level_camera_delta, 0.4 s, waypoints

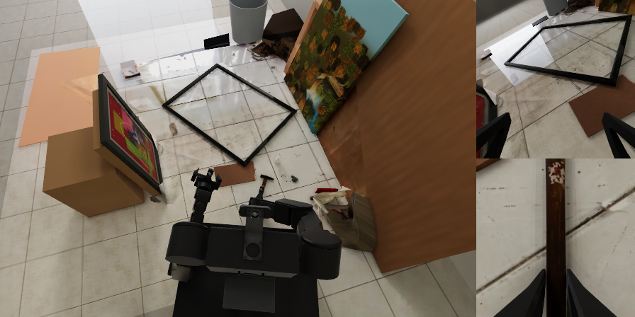R 116 1463 535, 14 88 45, 96 -1 -30, 22. L -163 1195 604, 5 37 93, 93 31 -18, 99. Camera 1485, 0 87 50, 100 1 0

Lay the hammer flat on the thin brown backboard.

R487453497499492500478
